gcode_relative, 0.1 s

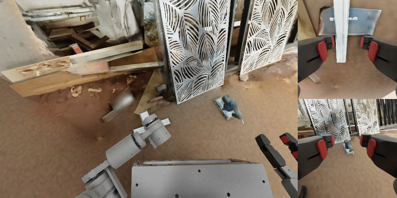R 278 -434 318, 93 2 -38, 2 -100 0, 106. L 350 184 18, 0 -1 -100, -95 -31 0, 106. Camera 261 199 941, 35 -2 -94, -2 -100 2

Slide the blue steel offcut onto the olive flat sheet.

T2 G91 G1 X0.4 Y-0.7 Z-0.1 A0.0 B0.0 C-0.3 S105.9
